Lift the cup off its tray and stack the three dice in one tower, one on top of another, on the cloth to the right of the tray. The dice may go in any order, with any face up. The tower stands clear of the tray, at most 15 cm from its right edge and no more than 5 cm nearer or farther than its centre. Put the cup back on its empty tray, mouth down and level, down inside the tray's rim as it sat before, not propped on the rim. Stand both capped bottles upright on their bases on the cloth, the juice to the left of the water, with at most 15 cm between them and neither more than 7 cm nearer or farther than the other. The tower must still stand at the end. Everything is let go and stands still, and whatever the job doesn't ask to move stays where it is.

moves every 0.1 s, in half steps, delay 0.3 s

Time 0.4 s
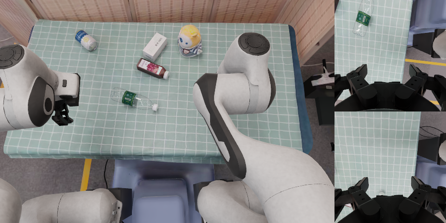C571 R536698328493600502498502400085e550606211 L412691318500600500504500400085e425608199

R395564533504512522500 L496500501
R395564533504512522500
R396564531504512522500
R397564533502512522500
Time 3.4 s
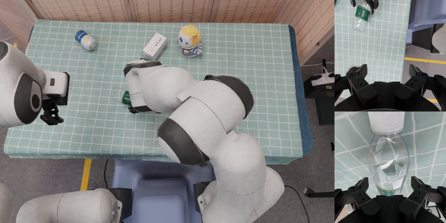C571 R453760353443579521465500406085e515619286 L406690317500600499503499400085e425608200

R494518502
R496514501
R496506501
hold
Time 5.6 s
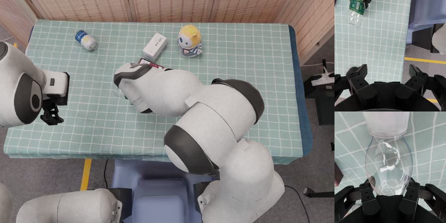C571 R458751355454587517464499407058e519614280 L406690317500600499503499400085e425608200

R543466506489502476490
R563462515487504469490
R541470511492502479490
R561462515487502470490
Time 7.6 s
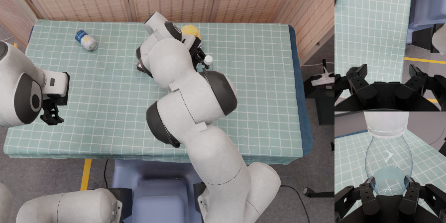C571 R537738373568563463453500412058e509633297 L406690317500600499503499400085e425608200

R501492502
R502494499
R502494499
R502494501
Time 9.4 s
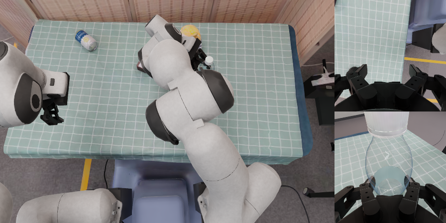C571 R538741374570561463453500412058e508636299 L406690317500600499503499400085e425608200

R498508501
R499506502
R499506502
R498504501
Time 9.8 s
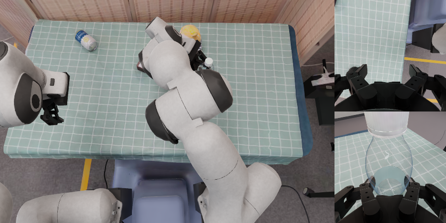C571 R538744374570561463453500412058e508637300 L406690317500600499503499400085e425608200

hold
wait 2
R498502501501500502527
R500502500501500502527
R500502500500498500527
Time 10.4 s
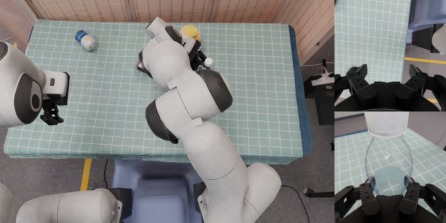C571 R538744374570561463453500412058e508638300 L406690317500600499503499400085e425608200

R500500500498498501520
R502500499500500500511
hold
R490490507
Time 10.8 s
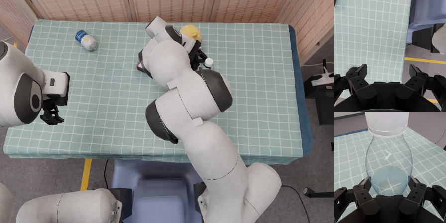C571 R538744374570561463453500412078e508638300 L406690317500600499503499400085e425608200

R476480511
R451458525
R438446531
R418446541503500512500
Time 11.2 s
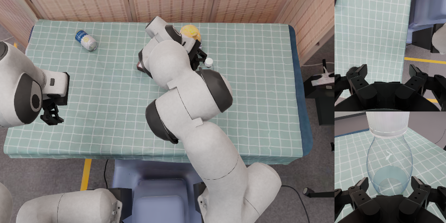C571 R537743375570562463453501412085e508638300 L406690317500600499503499400085e425608200

R410454541509500522500
R410484535518498539500
R416512525522498546500
R419548516525498549500
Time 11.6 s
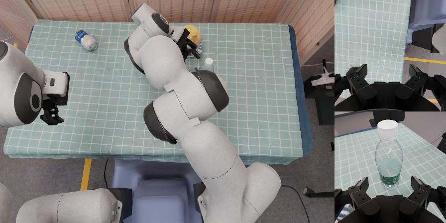C571 R523733382566566465453500412085e507638300 L406690317500600499503499400085e425608200

R420560511522498548500
R415570510523498550500
R415570510523498550500
R429560508521498544500
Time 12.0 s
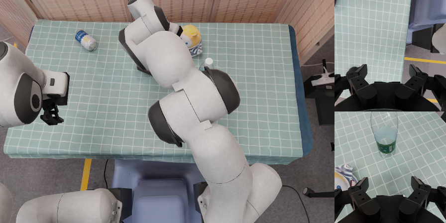C571 R504737388542588479455500411085e511632297 L406690317500600499503499400085e425608200

R438550508519498536500
R454528507512500526500
R468516505508500519500
R486504502503500510500
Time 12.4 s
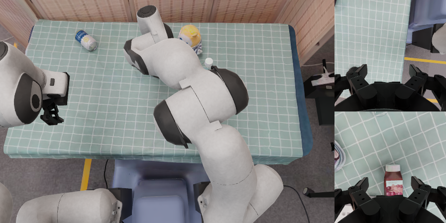C571 R488750390511599495457500410085e514628296 L406690317500600499503499400085e425608200

R496502501
hold
hold
hold
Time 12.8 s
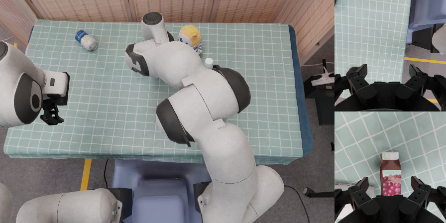C571 R483753391500600500456500410085e515628296 L406690317500600499503499400085e425608200

hold
hold
R496516499500498500487
R489532499500498500487
R492542500500500500491
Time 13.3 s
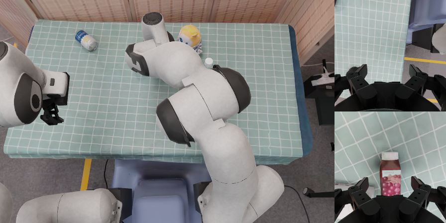C571 R482753391500600500457500410085e515628296 L406690317500600499503499400085e425608200

R495536506
R502520506
R499516502
R498518501
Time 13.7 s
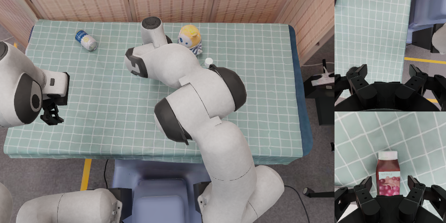C571 R481759391500600499457499410072e514631298 L406690317500600499503499400085e425608200

R499520502
R499514504
R499512502
R498514501
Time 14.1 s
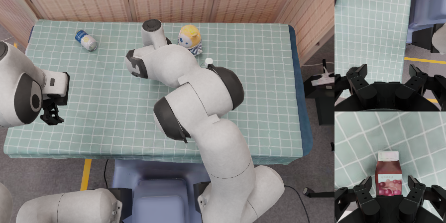C571 R481763391500600499457499410072e513633299 L406690317500600499503499400085e425608200

R499516502
R501510502
R499502502
hold
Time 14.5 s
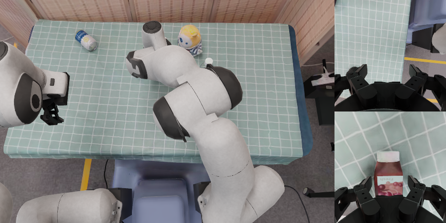C571 R481765391500600499457499410072e513634300 L406690317500600499503499400085e425608200

hold
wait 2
R501502502500500500460
R501502502502500499460
R501502502502500499460
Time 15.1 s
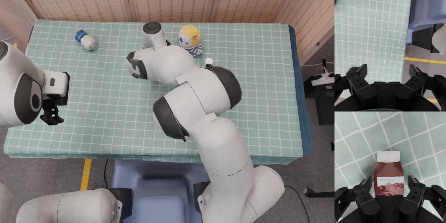C571 R481766391500600499457499410072e513635301 L406690317500600499503499400085e425608200

R500502500500500500460
R500502500500500500460
R500502500500500500460
R500486500500500500460
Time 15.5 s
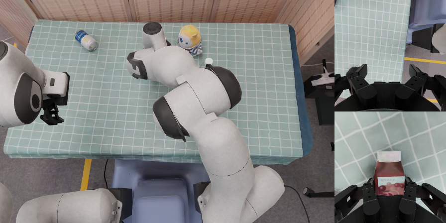C571 R481766391500600500457500410048e513635301 L406690317500600499503499400085e425608200

R500470500500500500460
R505446496499496488490
R509430495496492474490
R514428490496488457490
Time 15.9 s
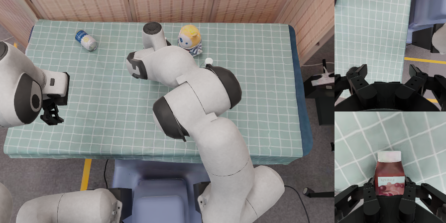C571 R481765391500600500457500410047e512634300 L406690317500600499503499400085e425608200

R516432491496486451490
R528440490495486447490
R531444491495486449490
R532454488495486449490
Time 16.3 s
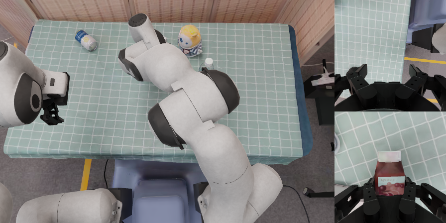C571 R483753389520598497465505407047e509631295 L406690317500600499503499400085e425608200

R531458485497484449490
R535466483495484449490
R535468485495484449490
R537474485495486449490
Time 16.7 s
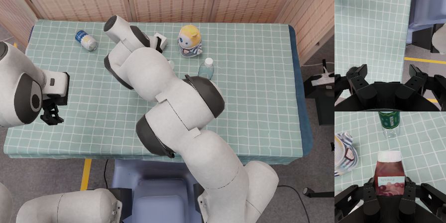C571 R489743386555584498479511403047e501634291 L406690317500600499503499400085e425608200

R537478485497484449490
R536484481495484449490
R536486481496482451490
R537488483496484451490
